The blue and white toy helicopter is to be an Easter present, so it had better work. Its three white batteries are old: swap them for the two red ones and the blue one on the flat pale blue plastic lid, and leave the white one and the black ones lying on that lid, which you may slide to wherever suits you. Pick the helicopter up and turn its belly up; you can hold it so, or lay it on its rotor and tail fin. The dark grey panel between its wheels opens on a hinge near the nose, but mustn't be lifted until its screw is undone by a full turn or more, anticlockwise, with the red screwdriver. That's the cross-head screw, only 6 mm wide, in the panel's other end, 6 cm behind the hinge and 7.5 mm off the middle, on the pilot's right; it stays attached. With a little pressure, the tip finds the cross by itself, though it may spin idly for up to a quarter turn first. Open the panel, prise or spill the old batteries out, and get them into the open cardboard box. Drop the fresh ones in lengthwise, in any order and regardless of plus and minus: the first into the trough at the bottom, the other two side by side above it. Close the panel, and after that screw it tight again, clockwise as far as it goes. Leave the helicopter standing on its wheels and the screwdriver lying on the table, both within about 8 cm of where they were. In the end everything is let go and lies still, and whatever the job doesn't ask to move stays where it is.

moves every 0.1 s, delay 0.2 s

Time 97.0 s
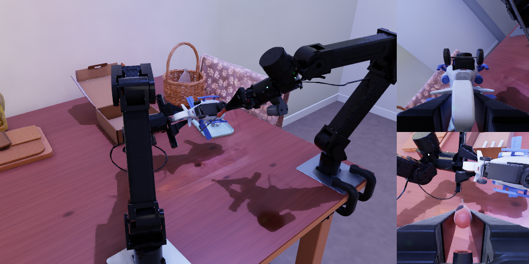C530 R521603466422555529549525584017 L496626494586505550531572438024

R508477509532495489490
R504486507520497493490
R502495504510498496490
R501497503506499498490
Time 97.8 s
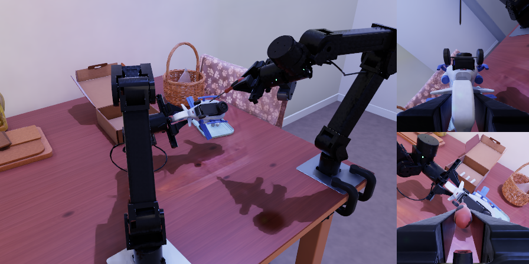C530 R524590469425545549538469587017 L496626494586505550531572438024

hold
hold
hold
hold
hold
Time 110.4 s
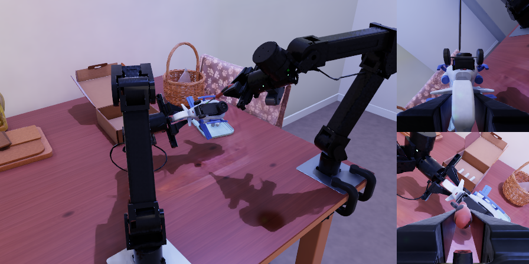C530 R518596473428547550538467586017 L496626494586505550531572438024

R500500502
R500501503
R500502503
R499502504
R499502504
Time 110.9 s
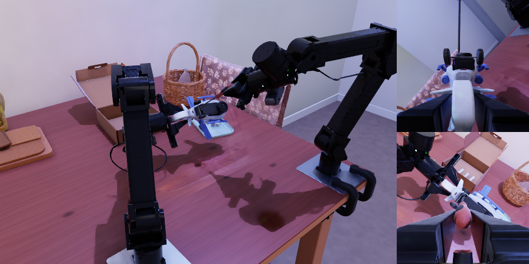C530 R518597474428547550539467586017 L496626494586505550531572438024

R498502503
R498502502
R498502502
R498502501
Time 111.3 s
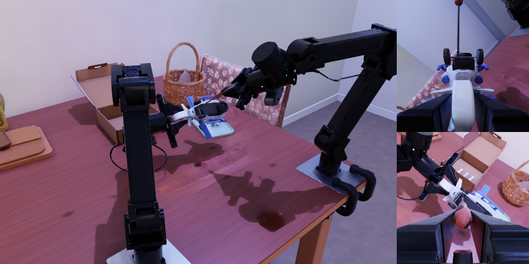C530 R518597475428547550539467586017 L496626494586505550531572438024

R499502501
hold
hold
hold
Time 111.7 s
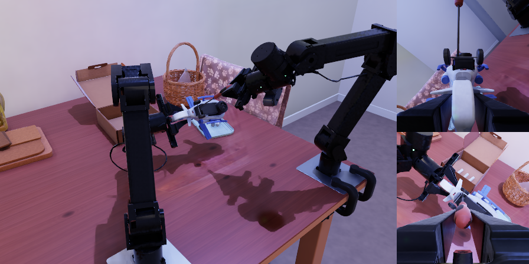C530 R517598475427547550539467586017 L496626494586505551532572438024

hold
R499501500498503502490
R499501500495505504490
R499501500486515512490
R500501500478524519490
R500501500472531524490 L502499499
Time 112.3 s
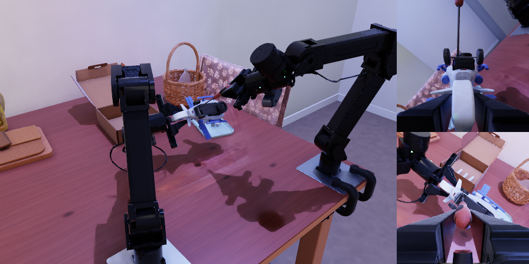C530 R517598476429546553547475585017 L496626494586506551532572438024

R500500500469533526490
R501500500468534527490
R501500500467534528490
R501501499467535529490
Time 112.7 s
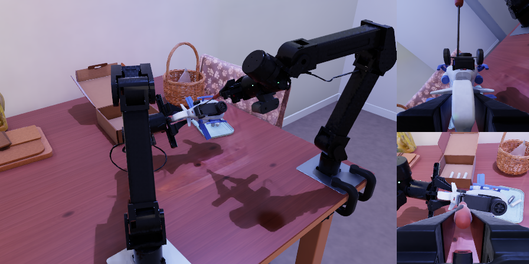C530 R517598476437546562574513566017 L496626494586506551532572438024

R500502499466536529490
R500501499465537530490
R500501499464538531490
R500502499464539532490
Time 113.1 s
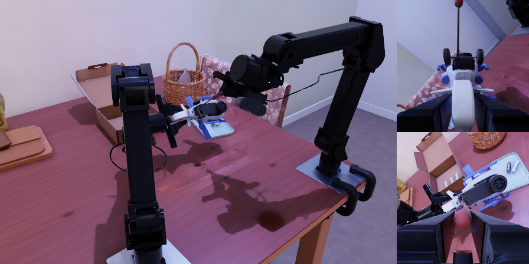C530 R517598476451553568579560510017 L496626494586506551532572439024

R499502498463540532490
R499502498463540533490
R499502498463540533490
R498502498463540532490
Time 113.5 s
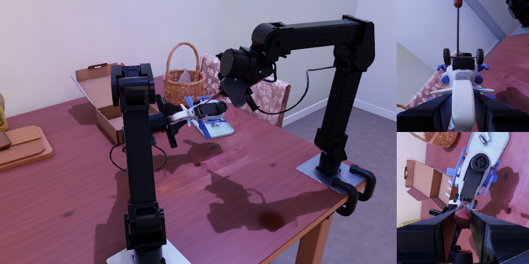C530 R517599476460566564543575449017 L496626494586505551532572439024

R497501498463540532490
R497501498464540531490
R496501498464540531490
R496501498464540531490
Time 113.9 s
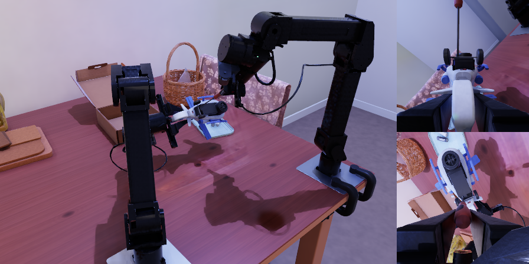C530 R518599475462576553491554416017 L496626494586505551532572439024

R496500498465539530490
R496500499472531524490
R496500499480523518490
R496500500490513510490
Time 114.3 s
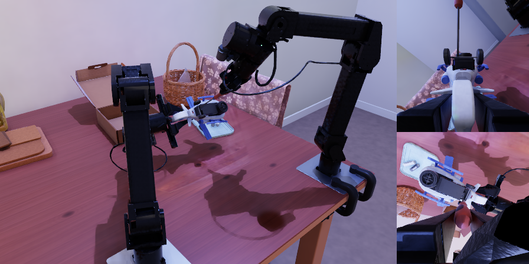C530 R517599475455581538440504420017 L496626494586505551532572438024

R496500500495506505490
R496500501498503502490
R496500501
R496500501
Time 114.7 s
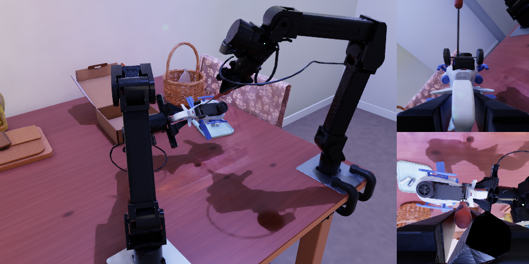C530 R517599475452581535429488431017 L496626494586505550531572438024

R497500501
R497500500
R497500500
R498499501
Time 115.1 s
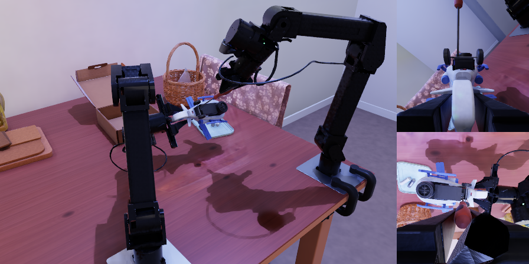C530 R517599475452581535428487432017 L496626494586505550532572438024

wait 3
R499499500503497499490
R499499499506494496490
R501497498510490493490
R503495497511487491490
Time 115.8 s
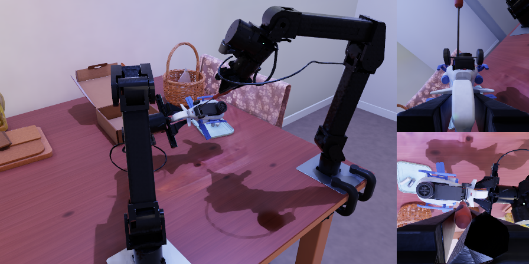C530 R517599475452580535429488431017 L496626494586506551532572438024

R505494495508490493490
R507492494505493496490
R507491494505494497490 L498501502
R507490495507493496490 L495502504499497500490
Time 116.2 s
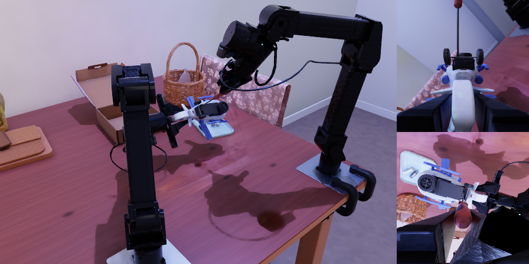C530 R518598474456581538437502423017 L497626493587505549530573438024

R506490496517482488490 L494503506499496500490
R507492496526472479490 L494503506499496500490
R510497498534464470490 L495502504499496500490
R511498500538460466490 L496501503
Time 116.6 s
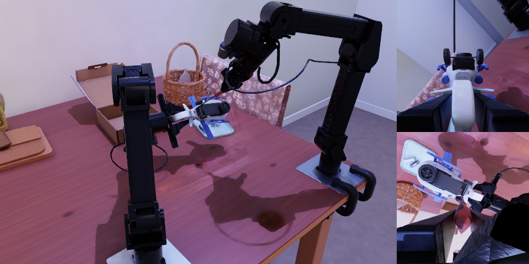C530 R518595471457579544455523414017 L497626493587505548530573438024

R511496501539458466490 L498501501
R510495501540457465490
R510495501540457465490
R509495501540458465490
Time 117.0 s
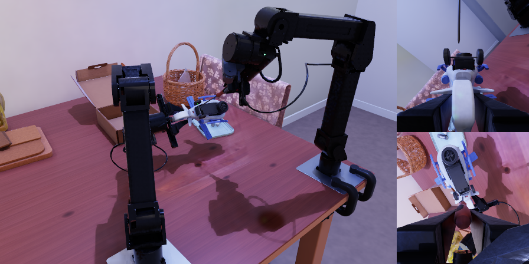C530 R519595471460572557508564424017 L496626494586505550531573439024

R509494500540458466490
R508494500539458467490
R507494500538460467490
R506494500537462469490
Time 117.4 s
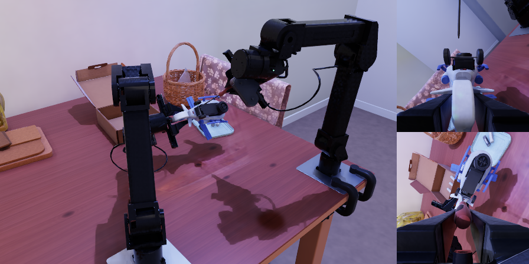C530 R522594470452557567569571489017 L496626494586505551532572439024

R506495499535464470490
R506495499534465471490
R505496499533466471490
R505496499532466472490
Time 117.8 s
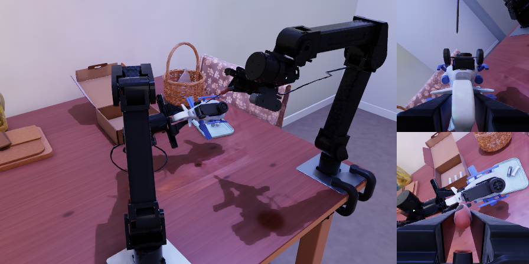C530 R523592470442548565581542541017 L496626494586505551532572439024

R505498499532466472490
R505499499532466471490
R504500498526472476490
R503500498520478482490
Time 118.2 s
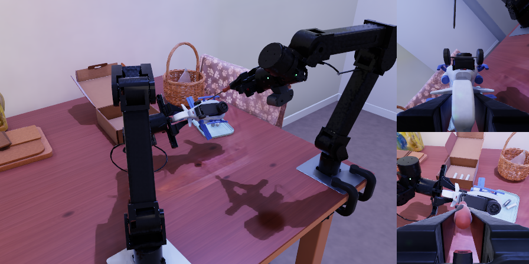C530 R523590470430544556558489581017 L496626494586505551532572439024

R503502498511488489490
R504502499506494493490
R504503500502497496490
R505502500501498497490
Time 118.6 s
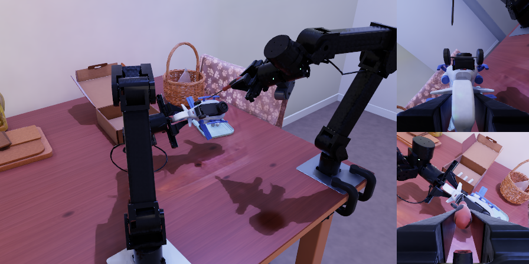C530 R523590470427545551541470586017 L496626494586505551532572439024

R505502500501498497490
R505502500501499497490
R503502500
R502501500
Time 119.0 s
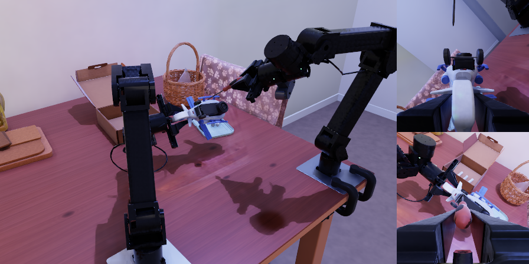C530 R524590470427546550540469586017 L496626494586505551532572439024

hold
hold
hold
hold
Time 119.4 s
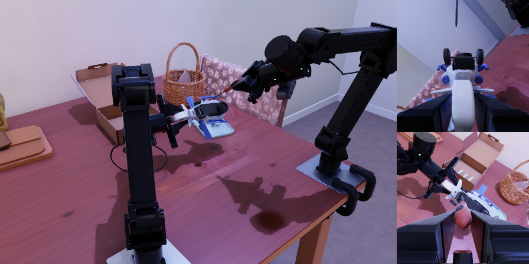C530 R524590470427547550539467586017 L496626494586505551532572439024

R497502500
R495505501
R490510504
R486514505500500498490
R487512506
R490510506
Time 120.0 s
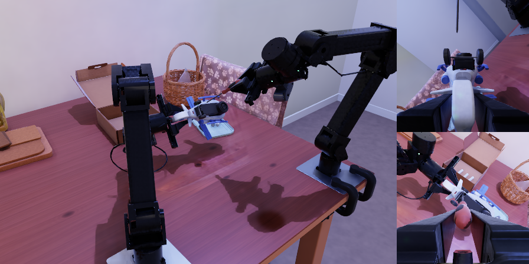C530 R522593471428547550539468586017 L496626494586505551532572439024

R494507505
R497504503
R498502502
hold
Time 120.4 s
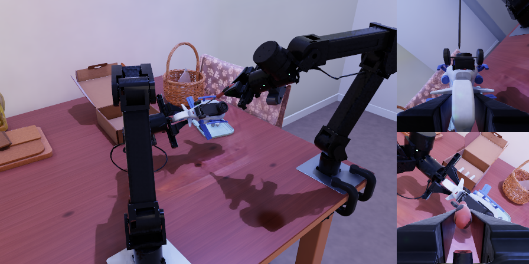C530 R519596473428548550538467586017 L496626494586505551532572439024

hold
hold
hold
hold
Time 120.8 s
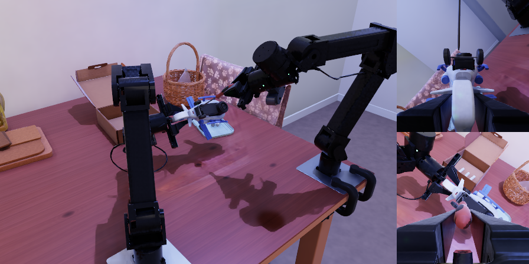C530 R519596473428548550538467586017 L496626494586505551532572439024

hold
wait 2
R500501501
R500501502
R500502503
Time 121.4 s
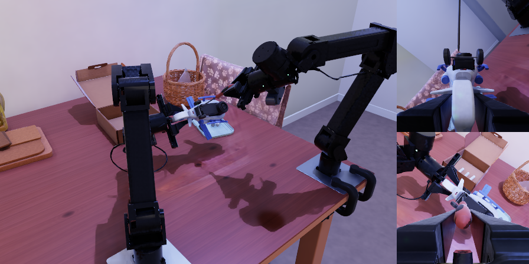C530 R518596473428548550538467586017 L496626494586505551532572439024

R500501504
R500501504
R500501503
R499502502
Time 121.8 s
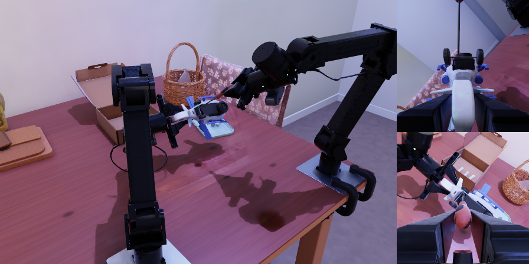C530 R519597474428548550538467586017 L496626494586505551532572439024

R498503502
R497503502
R498502501
R499502501
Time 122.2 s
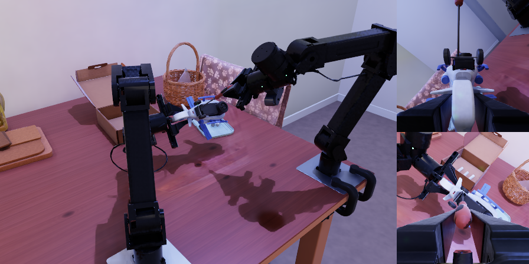C530 R518598475428548550538467586017 L496626494586505551532572439024

hold
hold
hold
hold
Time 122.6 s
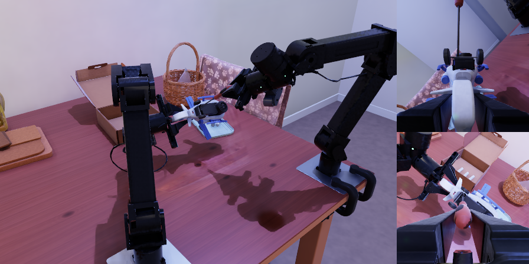C530 R518598476428548550539467586017 L496626494586505551532572439024

R500501500498503502490
R500502500495506504490
R500502500486516512490
R500501500478524518490
R500501500472530523490
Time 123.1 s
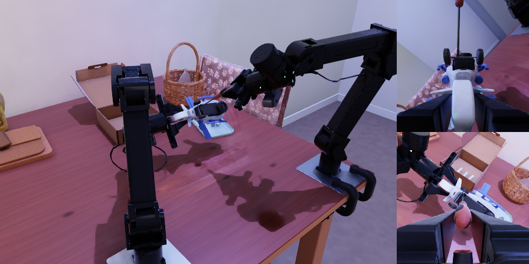C530 R517598476429547552544473585017 L496626494586505551532572439024

R500501500469533526490
R500501500468534527490
R501501499468534527490
R501501499467534528490
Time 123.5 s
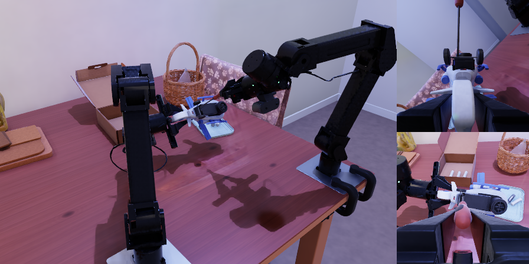C530 R517599476437547562574514566017 L496626494586505551532572439024

R501502499467534528490
R500502499466535529490
R500502499465537530490
R500501499464538531490
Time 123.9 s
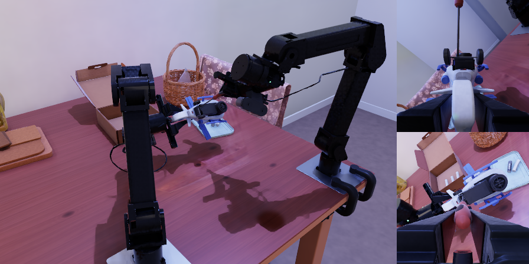C530 R517599476448552567581556519017 L496626494586505552532572439024

R500501499463538531490
R499502499463538531490
R499502498464539531490
R498502498464539531490
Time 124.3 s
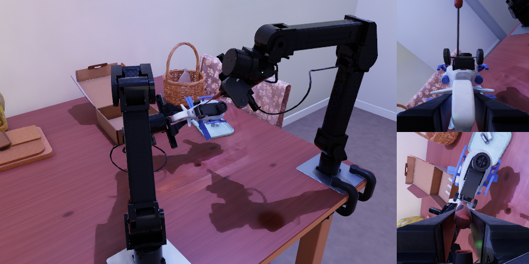C530 R517599476457564564551576459017 L496626494586505551532572439024

R498502498464539530490
R498501498464538530490
R497501498464538530490
R497501498464538530490
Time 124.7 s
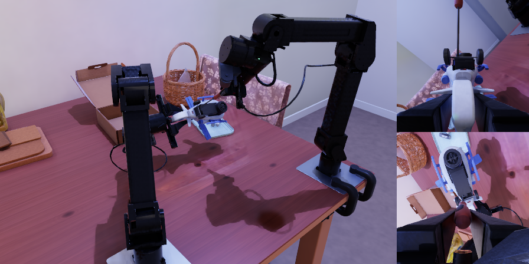C530 R518599476460574554495557418017 L496626494586505551532572439024

R496501498465539530490
R496501498464540531490
R496501499465539530490
R496500500465539530490
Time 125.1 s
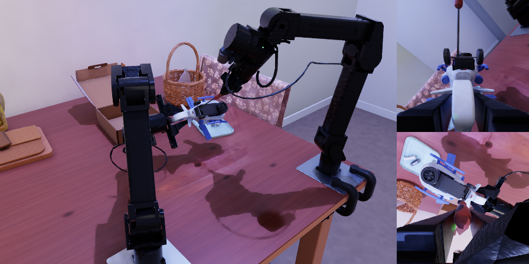C530 R518599475454579540443508418017 L496626494586505551532572439024

R495500500465539530490
R496500500465539530490
R496499501465539530490
R496499502465539529490
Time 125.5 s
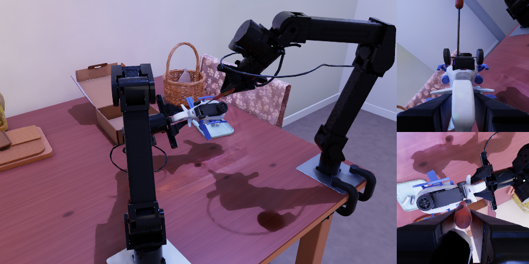C530 R518599475442576530420454461017 L496626494586505551532572439024

R497499502465539529490
R497499502465540530490
R498499502465540529490
R498499502466539529490
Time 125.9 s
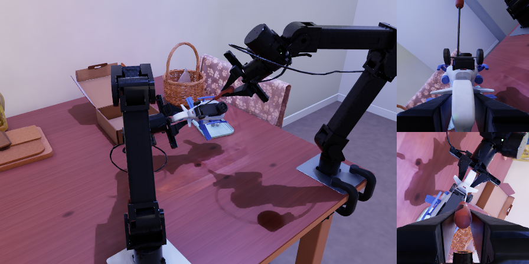C530 R517599475430565530439424523017 L496627494586505551532572438024

R499500502466538528490
R499500502473530522490
R499500502480522517490
R500500502489512509490
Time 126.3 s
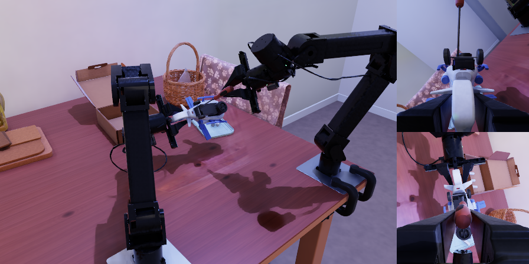C530 R517599475425554539492434574017 L496626494586505551532572439024

R500500502495506504490
R500500502499502501490
hold
hold
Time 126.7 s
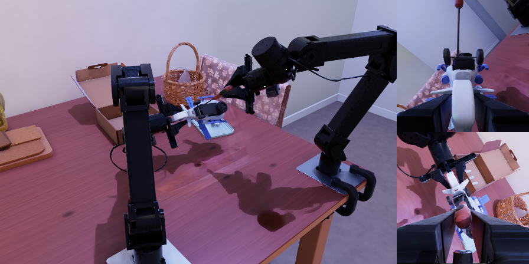C530 R517599476425552542503441580017 L496626494586505551532572439024

R500500501501500500490
R501500500502499499490
R502498499504497497490
R504496498505496496490
R507492495505496496490
R509489493504497497490 L498500501
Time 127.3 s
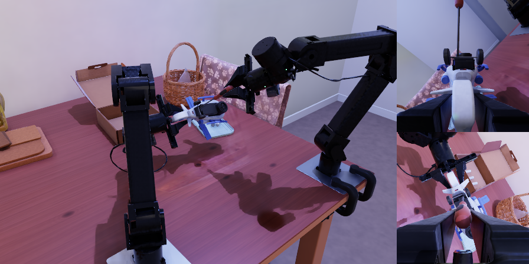C530 R518598475425553541500438579017 L496626494586505550531573439024

R511487493503498499490 L494499505
R512485493 L490498509499496500490
R511489493502498499490 L486492512503495503490
R510492494503497499490 L483488513507494506490
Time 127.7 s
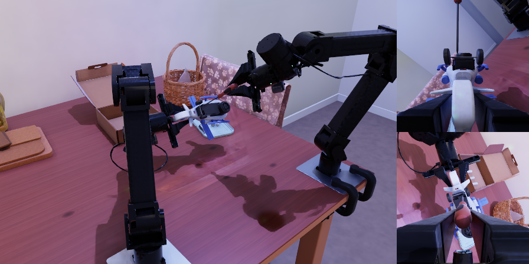C530 R520595473426553540496436577017 L497625493588505548530573439024

R509502496508489495490 L483481514517492513490
R508509498513481493490 L485479514525490519490
R506520496521470490490 L490479510535487529490
R505525494527462489490 L493481506540486535490
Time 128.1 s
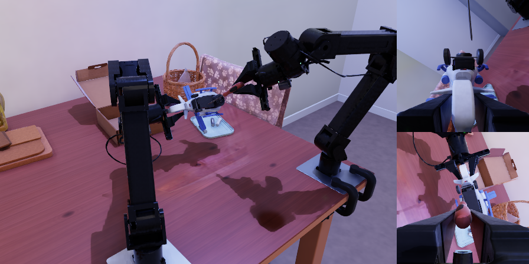C530 R524596471424554536484430570017 L493617497584506553521587456024

R502526493532457491490 L494486502541486541490
R500526492535454494490 L493490499541487544490
R498526492537453498490 L491492497539488547490
R496526493538453501490 L490493495537488549490
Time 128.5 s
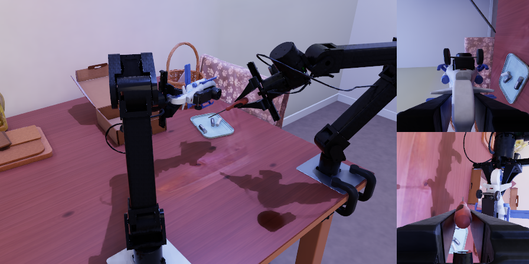C530 R527607471420556521452419533017 L492609497574511566485599501024

R493525494540453506490 L488494492534489551490
R490524494541453510490 L486496491531490553490
R486524495543453515490 L485498490526492550490
R484524496544453519490 L485500490522493547490
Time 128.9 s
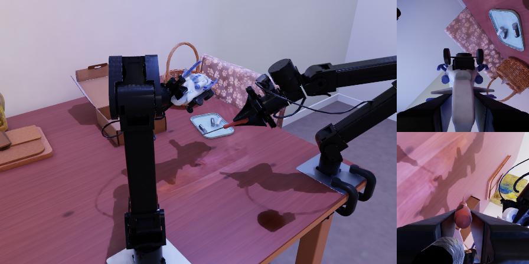C530 R526621470416554499449420467017 L490604493558516579432563537024

R482524497545455524490 L486502493515494536490
R480522498545457529490 L488503496510495526490
R480521499542462531490 L490503499505496515490
R481520499539466532490 L492503501502496507490
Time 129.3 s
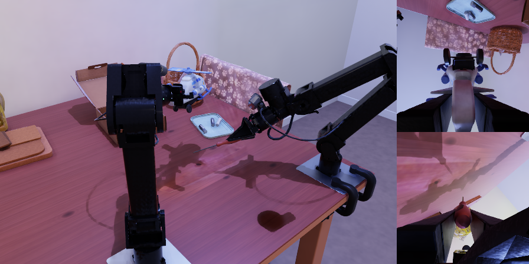C530 R522637471414546476494445416017 L488603489546522586411511544024

R485520498531474528490 L493502502500496503490
R489521498524481523490 L494501502500496501490
R494517497514488516490 L494501502500497501490
R497513497508493510490 L494500502500497500490
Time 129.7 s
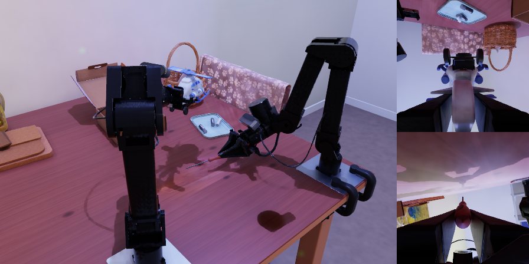C530 R517651471415534460537486408017 L487603488543523587410502544024

R498507497504496506490 L495500502
R499504497502497504490 L497500501
R500503497500498502490 L498500501
R501502497
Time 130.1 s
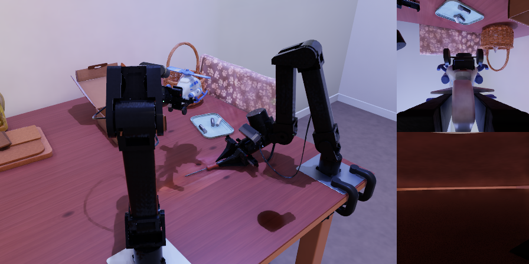C530 R515657471415530457544499410017 L486603488541524588409501542024

R501502497
R501501497
R502501497
R502501497
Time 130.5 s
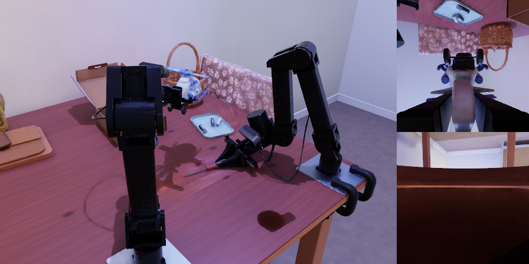C530 R515658471414529457545500411017 L486603488541523588409501542024

R501501497
R501501497
R502501497
R501501498
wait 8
R500500500500500500523
R500500500500500500523
R500500501500501500518
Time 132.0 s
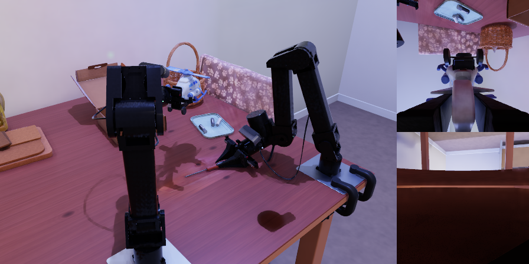C530 R515658471415528456546500411019 L486603488541523588409501542024

R499501504
R499501504
R499501503
R500501502
